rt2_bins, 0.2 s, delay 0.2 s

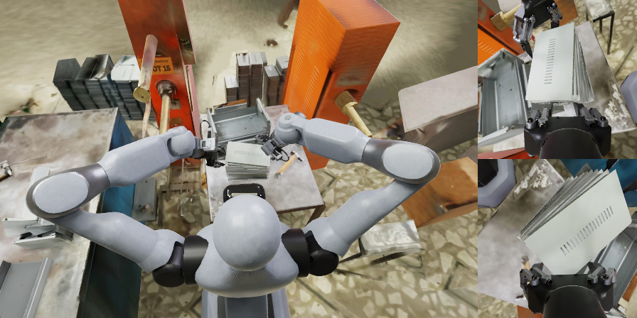R 465 -117 263, 37 22 -90, 64 64 42, 90. L 420 53 283, 30 -44 -84, -92 9 -38, 44. Camera -183 21 1167, 56 -3 -83, -7 -100 -1

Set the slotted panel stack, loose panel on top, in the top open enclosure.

0 140 129 144 128 128 134 4 137 125 144 128 128 135 132
